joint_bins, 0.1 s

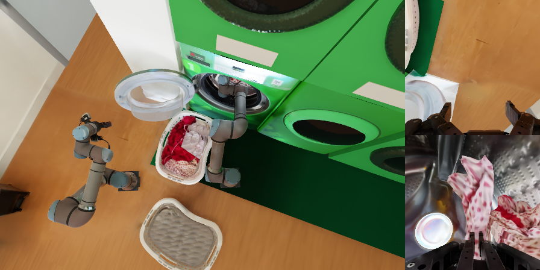R joints 82 -50 74 -171 -114 -74, 884 -514 479, 70 -50 -51, -41 29 -86, 9. L joints 73 -126 112 -103 -82 -16, 375 480 614, 47 0 -88, -2 100 -1, 87. Camera -100 -190 2087, 24 -1 -97, -3 -100 0

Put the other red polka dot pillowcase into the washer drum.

128 127 129 133 130 130 1 128 128 128 128 128 128 254
